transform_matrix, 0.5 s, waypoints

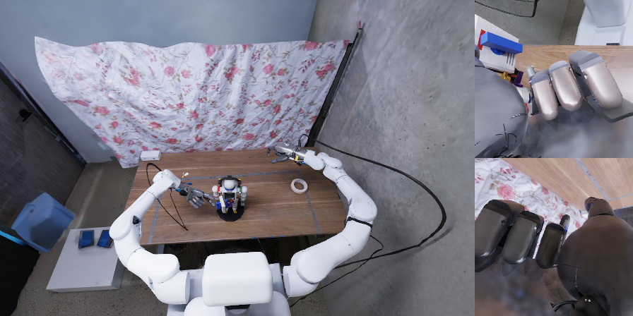R 652 -228 364, 11 52 -85, -96 -17 -23, 30, tips -46 -135 236, -45 -175 240, -20 -140 138, -1 -142 133, 16 -149 128. L 447 117 236, -71 -70 -1, 1 1 -100, 69, tips -94 124 213, -95 207 218, -43 152 124, -25 150 119, -8 162 111. Camera -118 13 1284, 65 -4 -76, -6 -100 1
right matrix: 0.267 -0.958 0.108 0.652 -0.835 -0.174 0.522 -0.228 -0.481 -0.230 -0.846 0.364; gripper: 0.030; thumb: -0.046 -0.135 0.236; index: -0.045 -0.175 0.240; middle: -0.020 -0.140 0.138; ring: -0.001 -0.142 0.133; little: 0.016 -0.149 0.128
left matrix: -0.704 0.009 -0.710 0.447 0.710 0.007 -0.704 0.117 -0.001 -1.000 -0.011 0.236; gripper: 0.069; thumb: -0.094 0.124 0.213; index: -0.095 0.207 0.218; middle: -0.043 0.152 0.124; ring: -0.025 0.150 0.119; little: -0.008 0.162 0.111

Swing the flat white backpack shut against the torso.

right matrix: 0.266 -0.958 0.108 0.652 -0.835 -0.173 0.522 -0.229 -0.481 -0.229 -0.846 0.364; gripper: 0.033; thumb: -0.045 -0.136 0.236; index: -0.045 -0.174 0.240
left matrix: -0.696 -0.095 -0.712 0.419 0.716 -0.026 -0.697 0.090 0.048 -0.995 0.086 0.236; gripper: 0.071
